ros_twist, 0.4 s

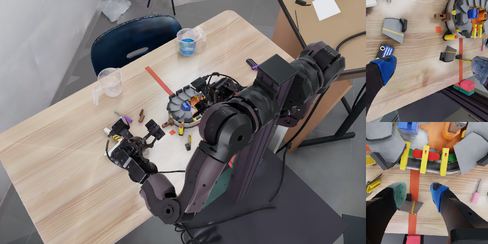R 245 -6 94, 32 3 -95, 10 -99 0, 29. L 238 242 156, 41 -52 -75, -8 -84 54, 92. Camera -261 462 1105, 43 -31 -85, -59 -81 0

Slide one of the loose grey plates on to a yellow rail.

right_twist: {linear: {x: -0.034, y: -0.007, z: -0.005}, angular: {x: -0.01, y: -0.01, z: 0.74}}
right_gripper: {position: 0.030}
left_twist: {linear: {x: 0.000, y: 0.000, z: 0.000}, angular: {x: 0.00, y: 0.00, z: 0.00}}
left_gripper: {position: 0.093}
